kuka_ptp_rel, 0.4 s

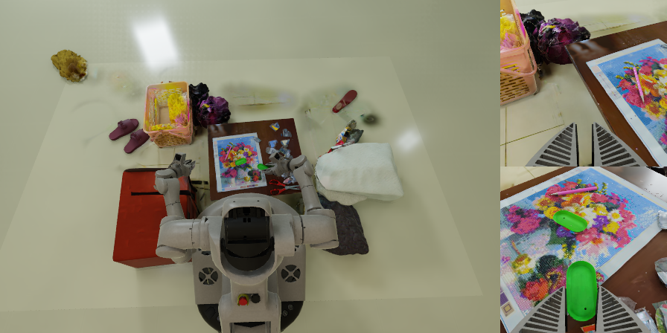R joints -43 -14 -8 -80 -28 -27 59, 539 -119 50, 35 51 -79, 82 -57 0, 36. L joints 55 4 -18 -106 30 47 -53, 553 312 133, 66 -22 -72, -32 -95 1, 17. Camera -189 -2 1484, 46 -1 -89, -4 -100 0

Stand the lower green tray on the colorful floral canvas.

R: PTP_REL {A1 2.52, A2 2.40, A3 -0.58, A4 3.53, A5 2.05, A6 -1.33, A7 -4.91}
R: GRIP(26.1)
L: GRIP(18.1)
